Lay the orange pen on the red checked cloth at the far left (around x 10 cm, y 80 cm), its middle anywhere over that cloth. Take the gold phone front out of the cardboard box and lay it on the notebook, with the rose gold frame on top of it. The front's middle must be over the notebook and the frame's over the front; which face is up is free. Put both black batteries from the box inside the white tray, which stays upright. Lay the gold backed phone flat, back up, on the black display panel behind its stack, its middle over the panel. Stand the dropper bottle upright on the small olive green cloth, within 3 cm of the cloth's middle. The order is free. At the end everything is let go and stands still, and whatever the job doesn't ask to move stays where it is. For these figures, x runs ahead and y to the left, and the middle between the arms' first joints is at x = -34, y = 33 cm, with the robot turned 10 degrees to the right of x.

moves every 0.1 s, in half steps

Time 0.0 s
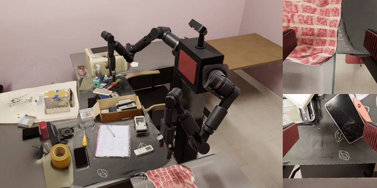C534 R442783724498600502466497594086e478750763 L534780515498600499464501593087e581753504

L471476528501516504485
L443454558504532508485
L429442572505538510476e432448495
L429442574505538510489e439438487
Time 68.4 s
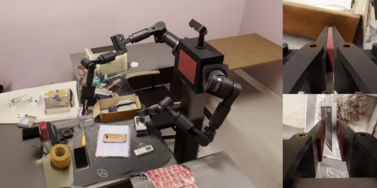C534 R395807652478597492592523531016e465712721 L495803638462562568587501548000e596774539

R530502506503502486500
R529500508504500489500
R519500505503500492500
R508460501501500496506
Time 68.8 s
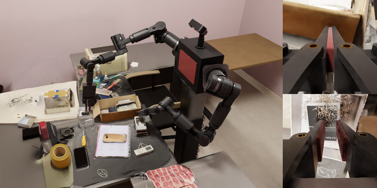C534 R400806653485599495594516531017e466710719 L495803638462562568587501548000e596774539

R504420501501500498506
R513412498500492500507
R524424498502486501500
R541442498503476499500
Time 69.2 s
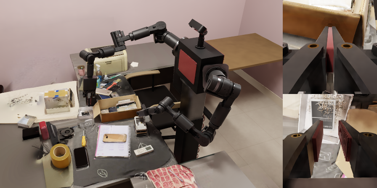C534 R404790652486599494591515538022e463705723 L495803638462562568587501548000e596774539

R554456498504470499500
R560458498504468499496
R561462501505466498500
R561462501503466497494
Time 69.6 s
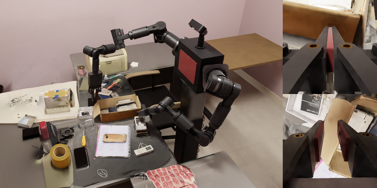C534 R415783652488599494581513557019e461704727 L495803638462562568587501548000e596774539

R562462499503468497500
R534478500503482499500
R509494499
hold
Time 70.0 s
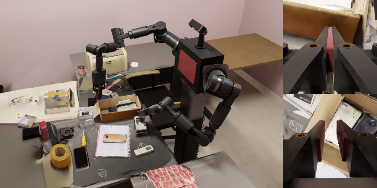C534 R423778651491599495573510568017e461703729 L495803638462562568587501548000e596774539

hold
R516502497502490501500e500502500
R557508482504466499500e504508495
R606514470509438499500e507514486
R652522468512416496500e510518478
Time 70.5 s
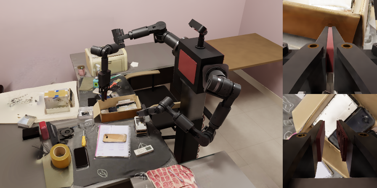C534 R438780647492600496547507588017e462705727 L495803638462562568587501548000e596774539

R680526480513402494500e513520477
R685528499513400492500e513522477
R669524516513406494500e512520479
R634520523510424495500e511514481
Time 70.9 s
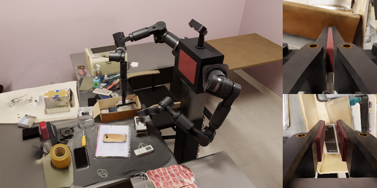C534 R472785647497600502480498598017e464709723 L495803638462562568587501548000e596774539

R584512520508454496500e507508486
R535504510505482498500e505504493
R508502503
hold
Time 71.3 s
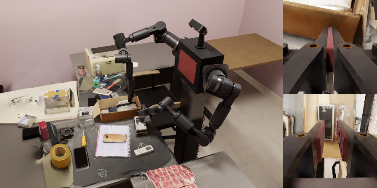C534 R481786649498600505466495594017e465711722 L495803638462562568587501548000e596774539

hold
hold
R507548509499508502500e502526513
R530636530499524504500e509574535
R543658541499524502500e514586543
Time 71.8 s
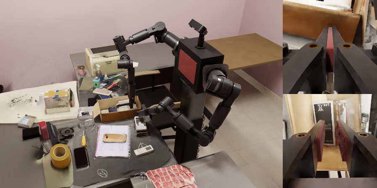C534 R484802653497600504477495597017e466717725 L495803638462562568587501548000e596774539

R530588530500508500500e510548525
R509522510
hold
hold
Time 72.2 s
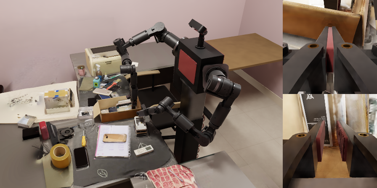C534 R486809655497600504478495597017e467722728 L495803638462562568587501548000e596774539

hold
R500502500
R500504500
R501506498
R501506498
R500504500
R500504500
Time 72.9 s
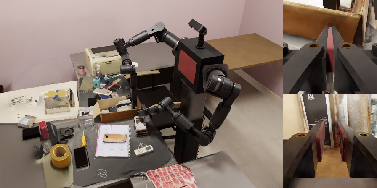C534 R486810655497600504478496598017e467723728 L495803638462562568587501548000e596774539

R500506500
R500506500
R500506500
R500506500
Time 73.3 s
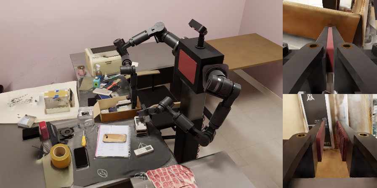C534 R486811655497600504479496598017e467723728 L495803638462562568587501548000e596774539

R500500500
R500500500
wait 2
R501502498
R501502496
R502500494
R502500494
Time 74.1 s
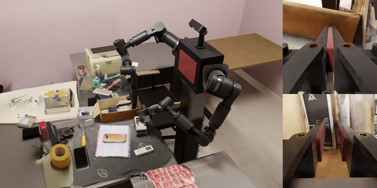C534 R486811654497600504479496598017e467723727 L495803638462562568587501548000e596774539

R502500494
R502500494
hold
R501502496
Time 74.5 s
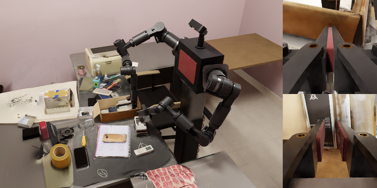C534 R487811653497600504479495598017e468724726 L495803638462562568587501548000e596774539

R501500496
R502500494
R502500494
R502500494
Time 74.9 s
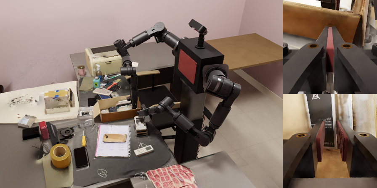C534 R487811652497600504479495598017e468724726 L495803638462562568587501548000e596774539

R500500494
R502500494
hold
hold
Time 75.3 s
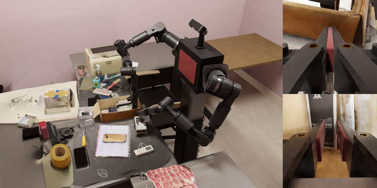C534 R487811652497600504479495598017e468724725 L495803638462562568587501548000e596774539

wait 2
R500498494501504498500
R502496490499506497500
R501496492
R500494494493508489500
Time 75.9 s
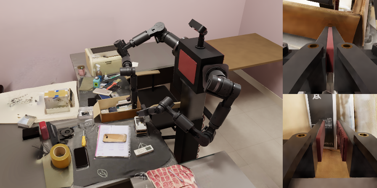C534 R487811652498600505481495598017e468724724 L495803638462562568587501549000e596774539

R499490491487512476500
R496490492489518473500
R496492494491524471500
R496494494492526474500
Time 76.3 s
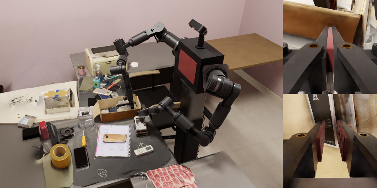C534 R486809651518598497494505600017e466725733 L494803638462562568587501549000e596774539

R494496494492528474500
R496496492491506473500
R500496494488482474500
R502498494488472479500
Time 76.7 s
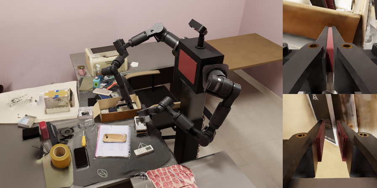C534 R486809651535593492492512599017e466728736 L494803638462562568587501549000e596774539

R505498493492470482500
R506496494492468487500
R507496492491466490500
R505496493478484501500
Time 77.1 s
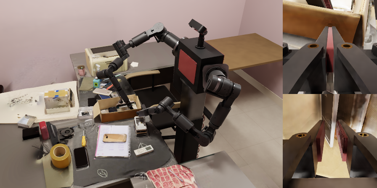C534 R487808648544589493471522593017e467728734 L494803638462562568587501549000e596774539

R502496501471502511500
R498498510467508516500
R500500506465512515500
R500502506480506508500
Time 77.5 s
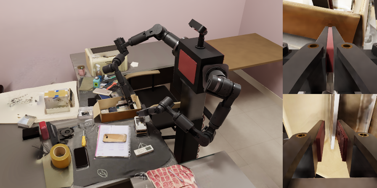C534 R487807647535589471473539588017e466731753 L494803638462562568587501549000e596774539

R501502509
hold
hold
R501502498495504502500
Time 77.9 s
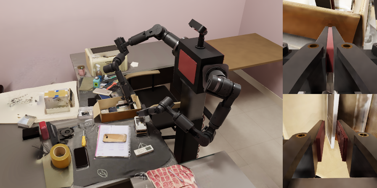C534 R488807648534589469473541587017e466731757 L494803638462562568587501549000e596774539

R503504499488506504500
R502504501485506505500
R502506501487508506500
R502504501487508506500
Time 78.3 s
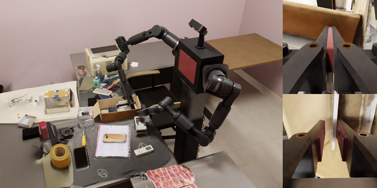C534 R488808647530586459476549584017e467732764 L494803638462562568587501549000e596774539

R501504503492502504484
R501502504497500501484
R500500500500500500492
hold
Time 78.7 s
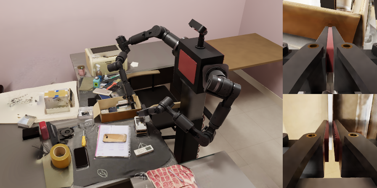C534 R488808648528586457477550584005e468732768 L495803638462562568587501549000e595774539

hold
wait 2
R493478508 L504470476496500499514
R485456518 L509438452492500497506
R476426519 L495430443483502494514
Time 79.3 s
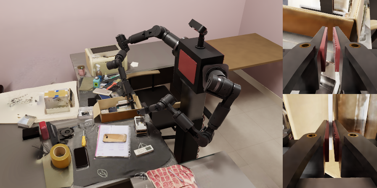C534 R486802650528586457476550583004e466729769 L496796633464566566588499548008e590771537

R472406518 L482438443472500488507e381454476
R466398513 L473436446469500487518e362438489
R460402511499504502496 L471434445468502488514
R447420504502520501496 L473434446469502487521
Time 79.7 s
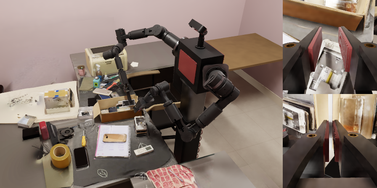C534 R481785653528586456477550583004e463720771 L493786623471580552587500549024e568762535

R436438500503532499496 L473434446469502487514
R430450498503536499496 L473434446469500487520
R427454497504536499496 L473434446469500487513
R425454496504536499496 L474434448471500487520
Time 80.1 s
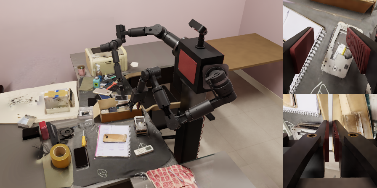C534 R468774652518586453500548588004e461712773 L489774611481593533587501548046e546743539

R425454496503536499496 L476434449471500485514
R456472499502520501496 L484460469482500491509
R485490499 L493484491
hold
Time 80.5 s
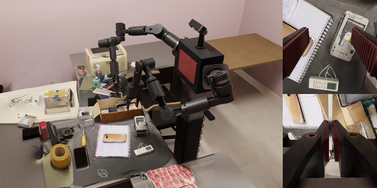C534 R458768652511587452514547587004e460708772 L486765605487597520587501549059e537730543

hold
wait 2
R492502499500504500496e500502500
R469508491501514498496e499506491
R441514481503528497496e497512478
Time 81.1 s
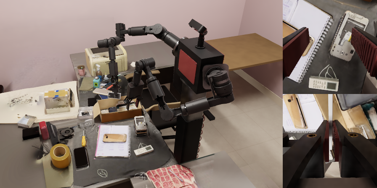C534 R454769651508587452522546586004e460709771 L486765605487597520587501549059e537730543

R415520476505542498496e496518463
R399528474506552496496e497522454
R388534475506560496496e498522446
R384540480506564494496e499522438
